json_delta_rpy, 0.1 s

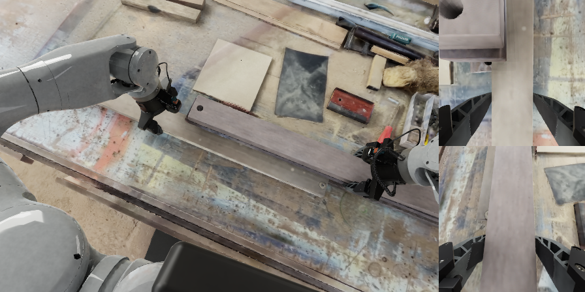R 381 -221 63, 3 43 -90, 100 -6 0, 70. L 366 284 32, -2 -16 -99, -100 7 0, 66. Camera 86 27 835, 30 11 -95, 34 -94 0

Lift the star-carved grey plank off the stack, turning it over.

{"right": {"grip": 0.60}, "left": {"position": {"x": -6.3, "y": 0.4, "z": -0.2}, "grip": 0.60}}
